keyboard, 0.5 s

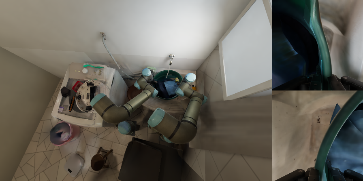R 351 1042 415, 9 98 18, -99 7 12, 13. L 37 1059 457, 19 98 3, -97 19 14, 7. Camera 1375, -14 93 34, 99 15 0

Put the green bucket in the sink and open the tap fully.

R> a2 s5 x13 L> a1 f1 s2 x7
